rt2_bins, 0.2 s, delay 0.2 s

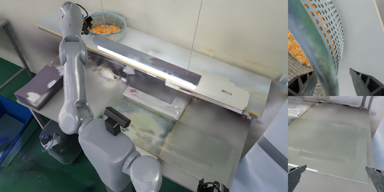R 256 -407 165, 76 28 -58, 36 -93 2, 82. L 482 655 440, 50 27 -82, -85 34 -40, 45. Camera -257 -386 1325, 49 39 -78, 62 -78 0

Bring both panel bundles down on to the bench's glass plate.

0 128 128 128 128 128 128 1 125 126 132 128 128 128 112
